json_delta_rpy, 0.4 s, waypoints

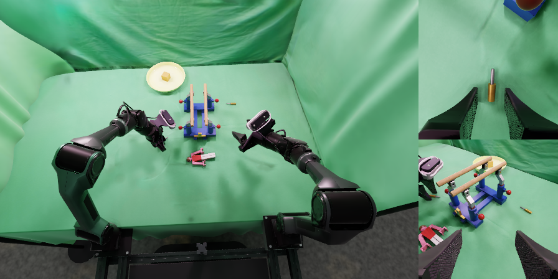R 326 -180 152, 65 57 -51, 66 -75 0, 69. L 356 145 13, 9 -15 -98, -85 -53 0, 35. Camera -89 -36 883, 45 -2 -89, -3 -100 1

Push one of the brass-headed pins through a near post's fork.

{"right": {"position": {"x": 0.1, "y": 0.4, "z": 0.2}, "rotation": {"roll": 0.2, "pitch": -0.2, "yaw": 0.1}}, "left": {"position": {"x": -1.3, "y": 0.1, "z": -1.0}, "rotation": {"roll": 0.5, "pitch": 0.1, "yaw": -0.6}, "grip": 0.00}}
